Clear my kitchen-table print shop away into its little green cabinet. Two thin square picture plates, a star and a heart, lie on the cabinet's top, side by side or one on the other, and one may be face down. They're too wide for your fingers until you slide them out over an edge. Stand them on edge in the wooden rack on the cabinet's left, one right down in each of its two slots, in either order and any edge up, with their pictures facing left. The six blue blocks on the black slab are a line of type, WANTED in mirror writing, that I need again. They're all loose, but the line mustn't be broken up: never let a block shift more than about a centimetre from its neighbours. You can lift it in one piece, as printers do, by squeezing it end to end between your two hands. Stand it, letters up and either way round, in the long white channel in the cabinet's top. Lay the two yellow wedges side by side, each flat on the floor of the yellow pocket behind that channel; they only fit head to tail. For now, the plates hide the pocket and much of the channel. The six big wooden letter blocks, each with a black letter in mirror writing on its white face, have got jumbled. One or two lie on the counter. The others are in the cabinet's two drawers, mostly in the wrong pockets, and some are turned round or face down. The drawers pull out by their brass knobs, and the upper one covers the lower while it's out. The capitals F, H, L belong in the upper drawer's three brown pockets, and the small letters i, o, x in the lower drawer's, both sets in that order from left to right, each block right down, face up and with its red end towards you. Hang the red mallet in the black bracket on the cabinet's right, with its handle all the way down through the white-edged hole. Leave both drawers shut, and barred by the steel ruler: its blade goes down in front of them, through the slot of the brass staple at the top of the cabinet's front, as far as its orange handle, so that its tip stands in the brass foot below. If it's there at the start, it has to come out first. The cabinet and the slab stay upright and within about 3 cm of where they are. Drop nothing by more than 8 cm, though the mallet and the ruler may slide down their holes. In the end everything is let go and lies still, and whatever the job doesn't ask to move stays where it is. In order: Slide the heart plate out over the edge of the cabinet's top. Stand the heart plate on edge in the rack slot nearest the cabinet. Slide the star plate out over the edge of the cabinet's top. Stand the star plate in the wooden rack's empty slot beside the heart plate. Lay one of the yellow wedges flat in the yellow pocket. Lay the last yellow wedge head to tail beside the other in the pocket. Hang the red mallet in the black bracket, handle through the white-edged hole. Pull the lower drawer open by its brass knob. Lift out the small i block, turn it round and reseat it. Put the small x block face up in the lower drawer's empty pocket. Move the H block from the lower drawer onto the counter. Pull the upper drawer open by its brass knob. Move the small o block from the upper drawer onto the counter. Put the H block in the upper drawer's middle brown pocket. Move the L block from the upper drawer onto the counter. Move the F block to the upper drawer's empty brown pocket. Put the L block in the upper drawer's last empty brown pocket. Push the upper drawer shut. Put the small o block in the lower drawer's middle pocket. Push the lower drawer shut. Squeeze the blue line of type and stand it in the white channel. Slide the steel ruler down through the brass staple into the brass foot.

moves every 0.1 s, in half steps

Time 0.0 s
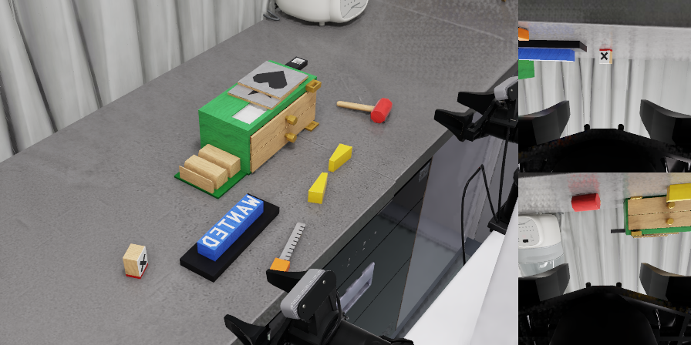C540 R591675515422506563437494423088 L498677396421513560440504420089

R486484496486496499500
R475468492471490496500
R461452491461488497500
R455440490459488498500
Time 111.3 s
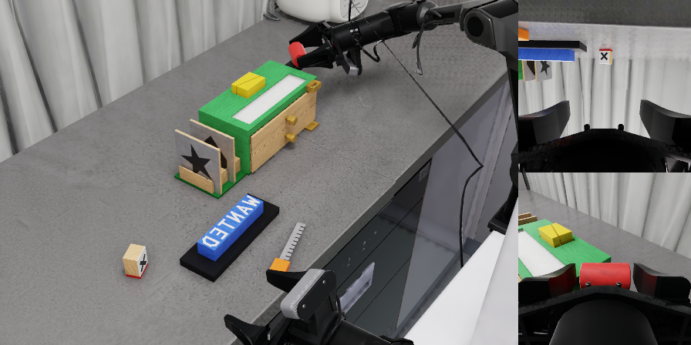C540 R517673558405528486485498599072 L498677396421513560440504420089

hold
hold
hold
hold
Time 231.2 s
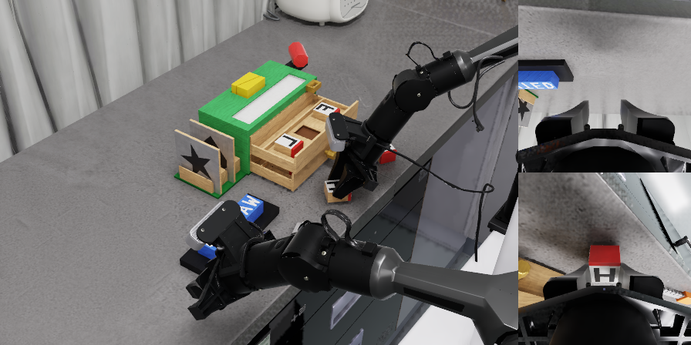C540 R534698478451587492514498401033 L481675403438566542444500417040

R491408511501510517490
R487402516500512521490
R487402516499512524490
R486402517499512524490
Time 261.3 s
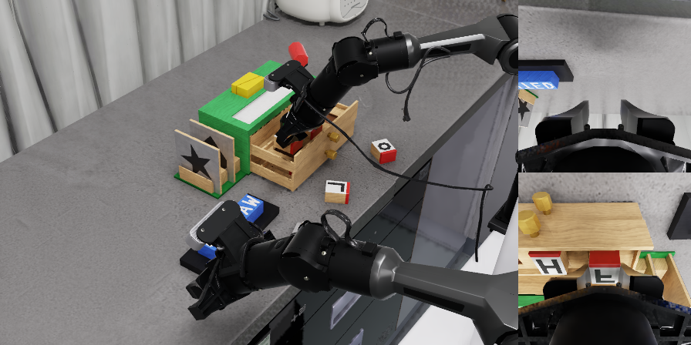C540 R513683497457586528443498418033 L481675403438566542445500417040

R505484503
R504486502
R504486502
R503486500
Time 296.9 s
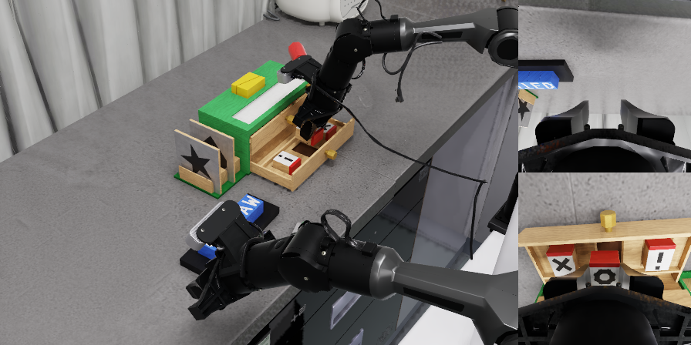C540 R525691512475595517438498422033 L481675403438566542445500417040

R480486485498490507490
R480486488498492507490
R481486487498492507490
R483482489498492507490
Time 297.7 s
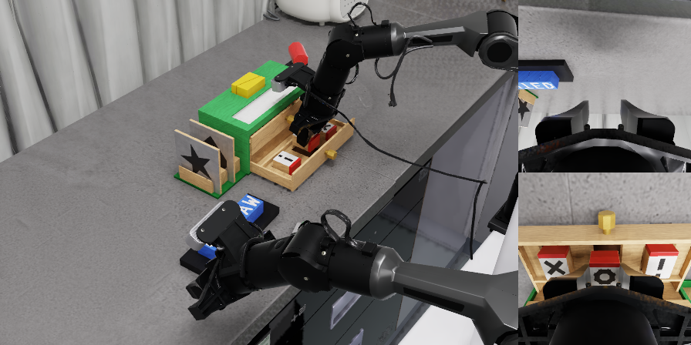C540 R524694511477596515441499419033 L481675403438566542445500417040

R490470488498496510490
R491472489499498508490
R494476492499498508490
R495484494
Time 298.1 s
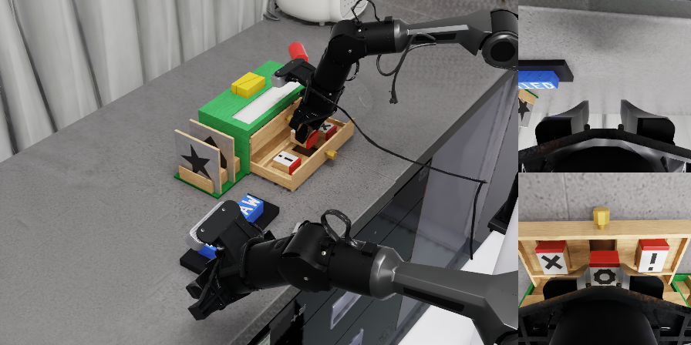C540 R523691510474596514442496419033 L481675403438566542445500417040

R497494497
hold
hold
hold
R500508500502500499490
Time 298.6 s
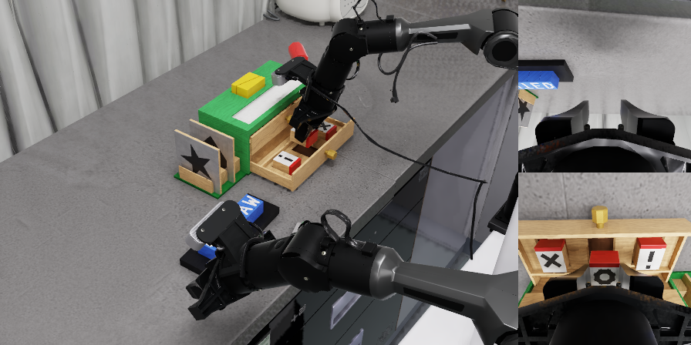C540 R522690510473595514442496418033 L481675403438566542445500417040

R504516502
R505520503500500494490
R507524505500502494490
R507524505502502493490
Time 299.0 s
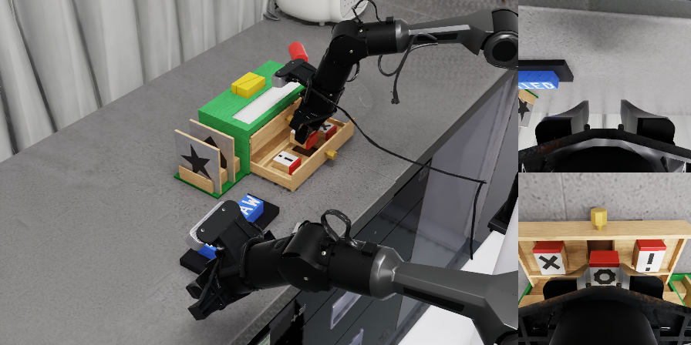C540 R523691510473595514443496418033 L481675403438566542445500417040

R508530506501502492490
R508528506501502492490
R508524506500502494490
R505518506
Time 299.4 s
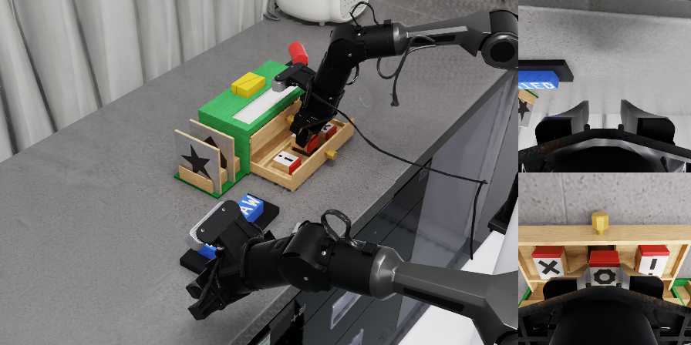C540 R523693510475596514443497418033 L481675403438566542445500417040

R505516506
R505512506
R505514506
R505512506
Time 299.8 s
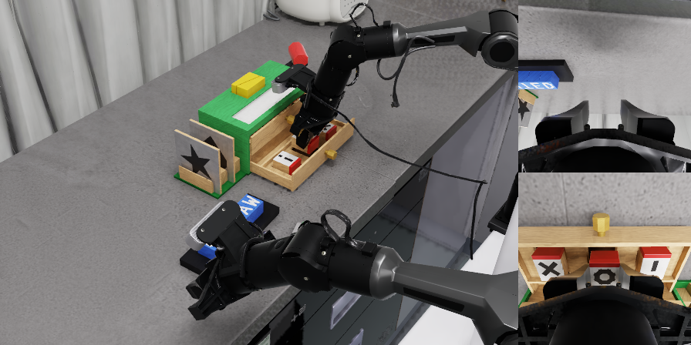C540 R523694510476596514443497418033 L481675403438566542445500417040

R504510505
R501504504
hold
hold
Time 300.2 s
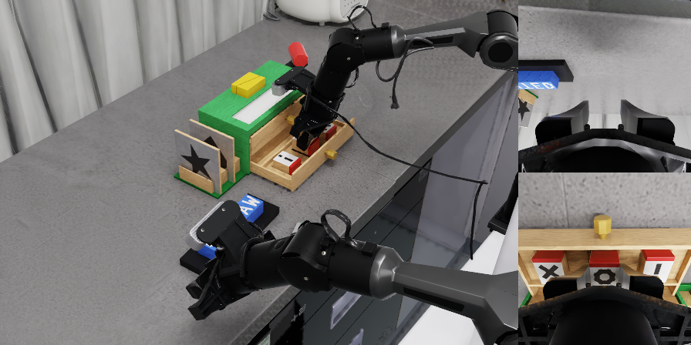C540 R524695510477596514442498418033 L481675403438566542445500417040

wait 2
R500504503
R500512500
R500518500
R500522500
R500516500
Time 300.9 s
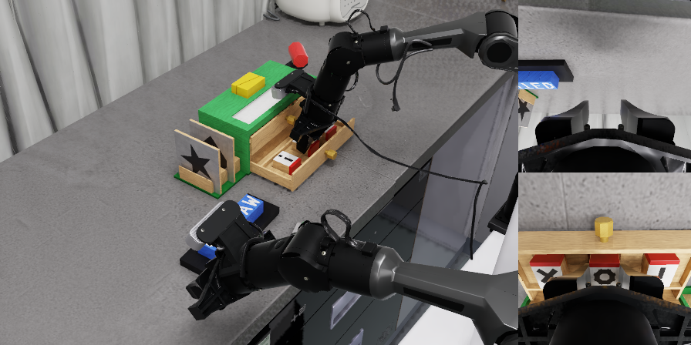C540 R524698511476596514442498419033 L481675403438566542445500417040

R500508500
R502502499500500500515
R502502499499500498515
R502502499499500498512
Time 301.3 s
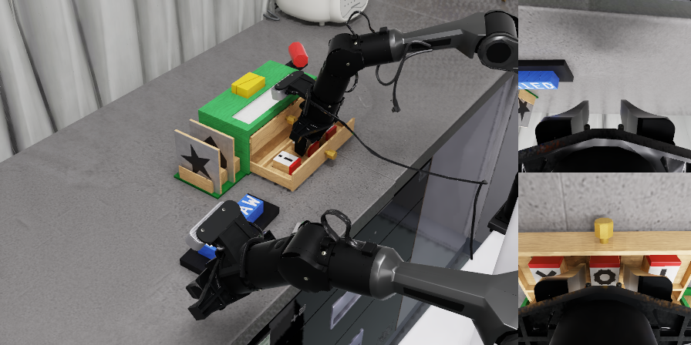C540 R524698511476596514442498419046 L481675403438566542445500417040

hold
hold
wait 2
R503484497
R505466493
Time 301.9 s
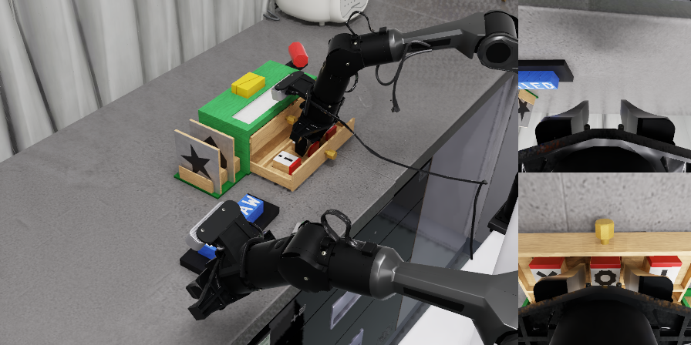C540 R524698511477596514442498419047 L481675403438566542445500417040

R505450493
R505442491
R506438485494494518500
R505440481489492533500
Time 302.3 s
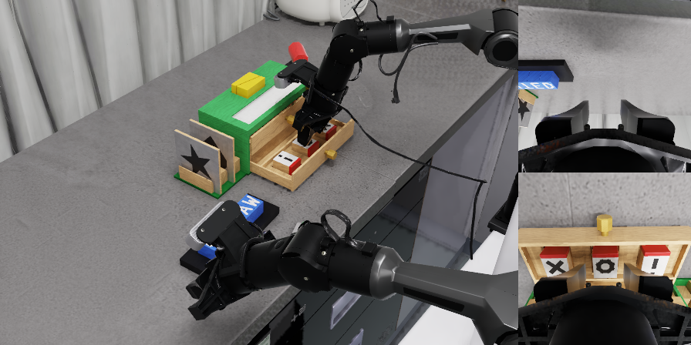C540 R525690510474596512442495418047 L481675403438566542445500417040

R505440481488492544500
R501442483488492552500
R501442483491494555500
R500442484494496555500
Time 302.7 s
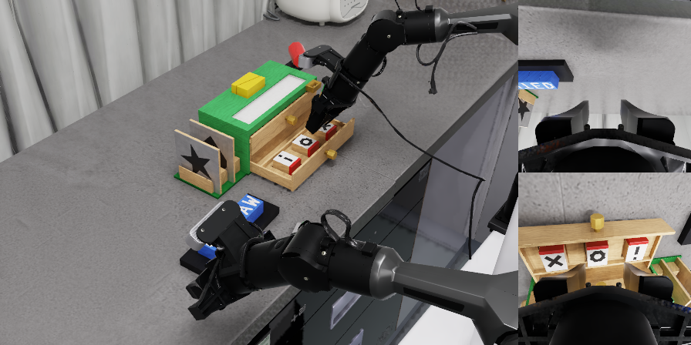C540 R528682507451587505449476417047 L481675403438566542445500417040

R501442483497500555500
R503440485499504555500
R508442485502506556491
R511442485505508556491
